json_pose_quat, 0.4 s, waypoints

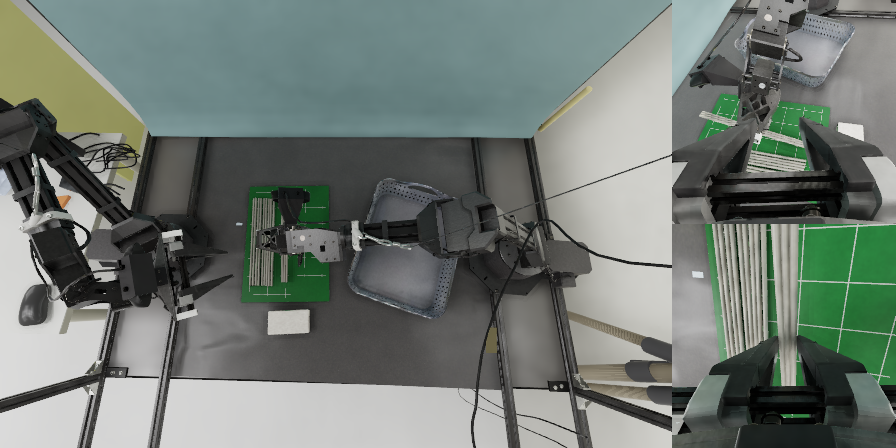R 29 138 57, 24 28 -93, 10 -96 -27, 17. L -73 210 266, 31 -83 -46, -95 -28 -12, 39. Camera -141 -5 809, 27 1 -96, 2 -100 0
{"right": {"position": [0.029, 0.138, 0.057], "rotation": [0.139, -0.981, -0.031, -0.127], "gripper": 0.017}, "left": {"position": [-0.073, 0.210, 0.266], "rotation": [0.268, 0.666, -0.536, 0.444], "gripper": 0.039}}

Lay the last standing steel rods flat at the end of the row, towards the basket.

{"right": {"position": [0.026, 0.142, 0.051], "rotation": [0.147, -0.988, -0.026, -0.050], "gripper": 0.010}, "left": {"rotation": [0.267, 0.667, -0.535, 0.444], "gripper": 0.040}}
